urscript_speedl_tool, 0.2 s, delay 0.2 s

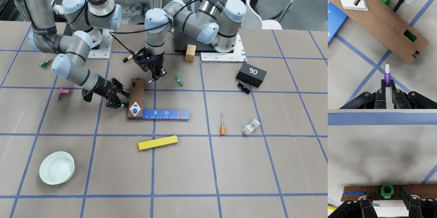R -135 779 500, 67 74 1, -2 0 100, 55. L -5 741 609, 1 100 -1, -64 1 76, 12. Camera 803, 4 86 51, 100 -5 0

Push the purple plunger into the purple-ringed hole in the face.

speedl(in_tool([0.000, 0.000, 0.000, 0.00, 0.00, 0.00]), a=5) # right
rq_move(93) # right
speedl(in_tool([0.041, -0.087, 0.035, -0.02, -0.01, 0.64]), a=5) # left
rq_move(255) # left
